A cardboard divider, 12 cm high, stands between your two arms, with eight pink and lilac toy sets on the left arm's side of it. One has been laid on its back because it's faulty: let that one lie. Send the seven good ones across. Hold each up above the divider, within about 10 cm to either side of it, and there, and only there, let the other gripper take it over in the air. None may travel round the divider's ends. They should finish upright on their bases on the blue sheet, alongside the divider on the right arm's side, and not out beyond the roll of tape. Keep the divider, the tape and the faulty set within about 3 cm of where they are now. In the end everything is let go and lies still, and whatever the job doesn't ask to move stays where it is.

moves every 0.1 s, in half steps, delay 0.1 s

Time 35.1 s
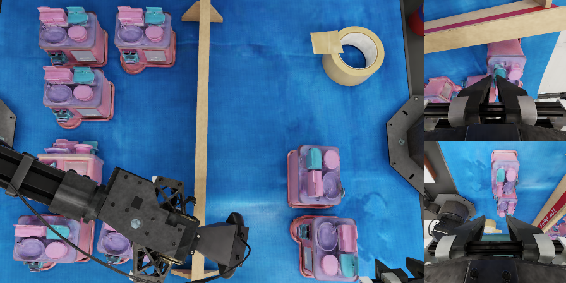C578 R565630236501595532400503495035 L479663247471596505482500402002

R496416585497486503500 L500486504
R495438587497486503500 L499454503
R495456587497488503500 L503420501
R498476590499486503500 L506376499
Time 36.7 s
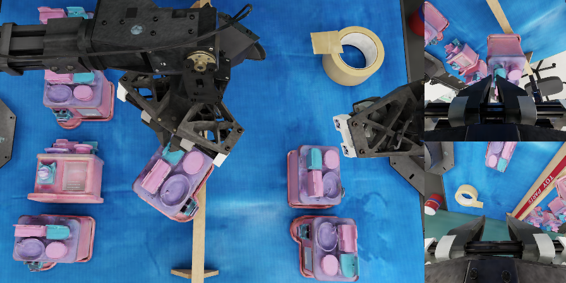C578 R548618281492596528406502466035 L491629279485595473591503459002

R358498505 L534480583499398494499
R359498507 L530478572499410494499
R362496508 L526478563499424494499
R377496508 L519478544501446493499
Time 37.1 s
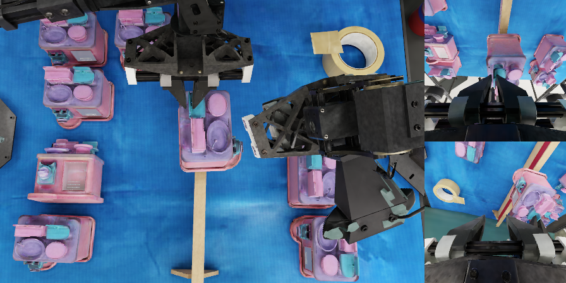C578 R520619281492596528406502466035 L497629294504596471598503521002

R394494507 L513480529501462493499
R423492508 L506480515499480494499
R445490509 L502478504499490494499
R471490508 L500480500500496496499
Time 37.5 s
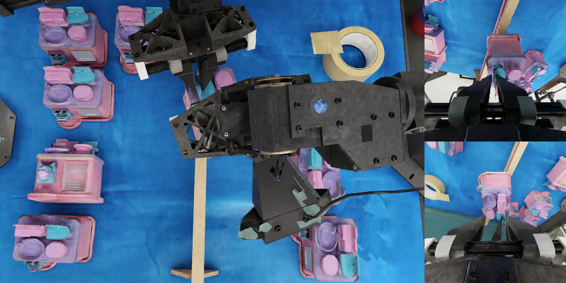C578 R507620281493596528406503466035 L499629296508596472595502533002

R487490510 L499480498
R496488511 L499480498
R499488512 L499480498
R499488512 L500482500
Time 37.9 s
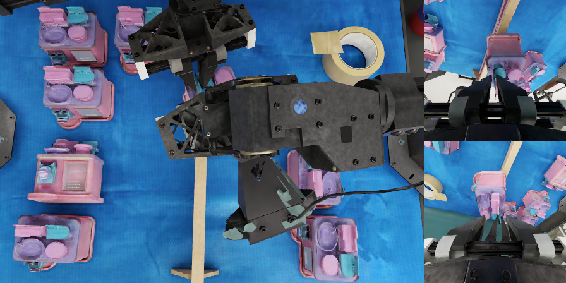C578 R506619281492596528406502466035 L499628296509596472594501533002

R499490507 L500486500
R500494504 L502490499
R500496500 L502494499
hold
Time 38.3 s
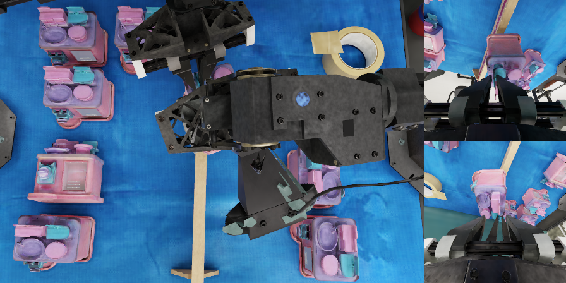C578 R506619282492596528406502466035 L499627296510595472594500533002

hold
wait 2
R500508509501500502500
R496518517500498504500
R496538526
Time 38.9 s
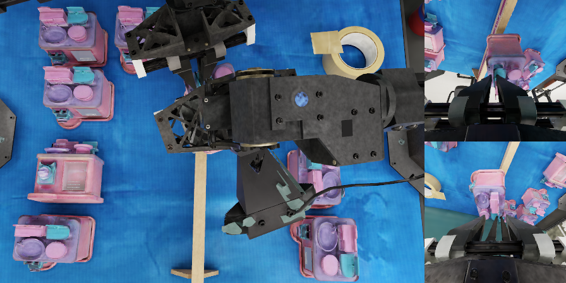C578 R505621283491595528406501465035 L499626296510595472594500533002

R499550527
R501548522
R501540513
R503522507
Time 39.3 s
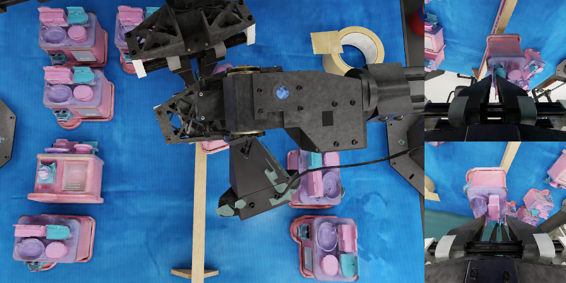C578 R504629287490595528407501465035 L499626296510595472594500533002

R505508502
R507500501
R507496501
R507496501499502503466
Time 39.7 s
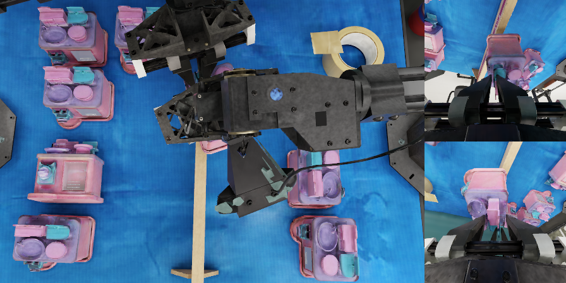C578 R504631288490595528407501464035 L499626296510595472594500533002

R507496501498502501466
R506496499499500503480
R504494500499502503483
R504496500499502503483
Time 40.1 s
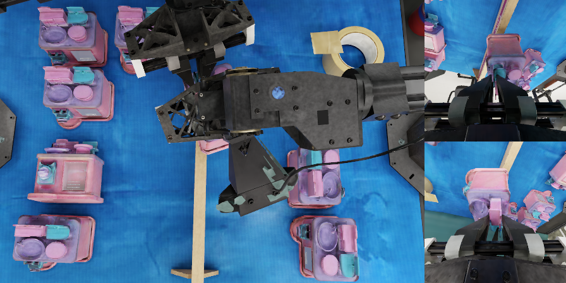C578 R504631288490595528407500464018 L499626296510595472594500533002

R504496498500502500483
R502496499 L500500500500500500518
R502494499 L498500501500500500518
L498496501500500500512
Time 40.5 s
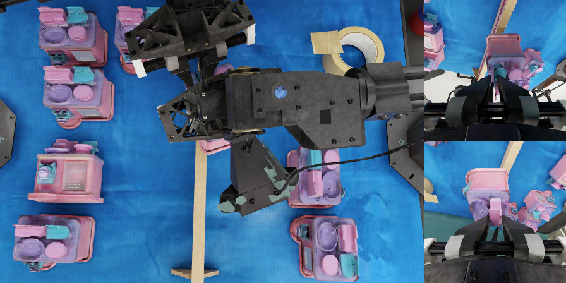C578 R505631288490596528406501465018 L499626296510595472594500533017

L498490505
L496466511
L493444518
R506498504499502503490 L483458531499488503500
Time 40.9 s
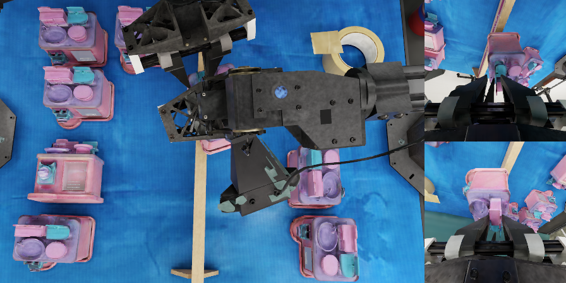C578 R505631288490596528406501465018 L498620297512595472594498533019

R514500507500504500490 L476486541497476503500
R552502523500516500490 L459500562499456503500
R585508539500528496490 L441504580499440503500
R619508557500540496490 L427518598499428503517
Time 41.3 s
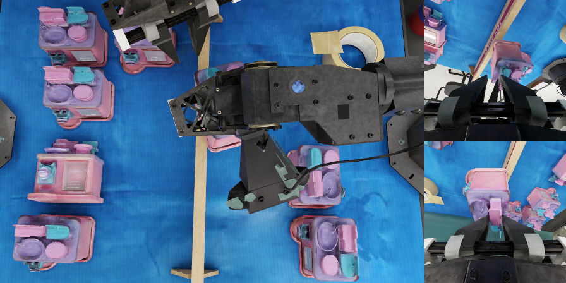C578 R515629292492596528403499477018 L490617309519595476581499559022

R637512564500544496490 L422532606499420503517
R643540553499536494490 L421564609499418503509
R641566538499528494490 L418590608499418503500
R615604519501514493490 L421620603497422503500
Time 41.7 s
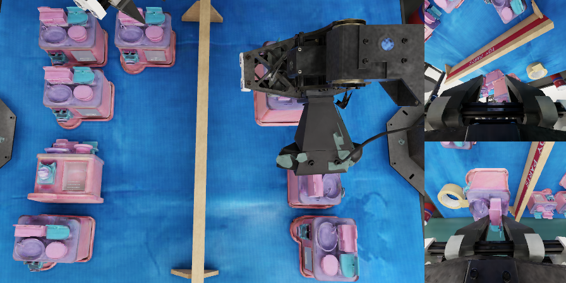C578 R536632301498596529400498498018 L478624325528595487547498588035

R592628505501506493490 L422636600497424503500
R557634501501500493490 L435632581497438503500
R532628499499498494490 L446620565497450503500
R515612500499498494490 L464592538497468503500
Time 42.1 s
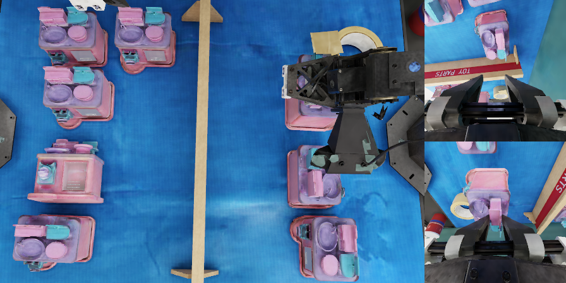C578 R548651301498596530400498500018 L467643341532595499508498600035

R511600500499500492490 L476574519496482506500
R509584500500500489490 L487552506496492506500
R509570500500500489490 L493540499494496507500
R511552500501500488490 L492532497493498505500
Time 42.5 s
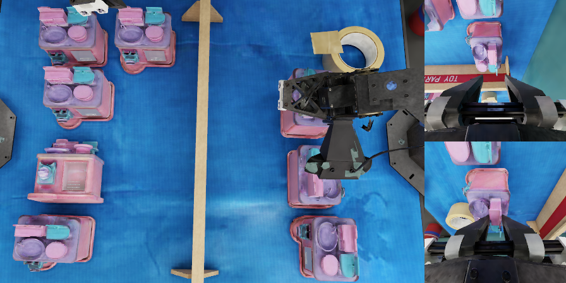C578 R548661301497596529400497500018 L465649344533594503500497600035

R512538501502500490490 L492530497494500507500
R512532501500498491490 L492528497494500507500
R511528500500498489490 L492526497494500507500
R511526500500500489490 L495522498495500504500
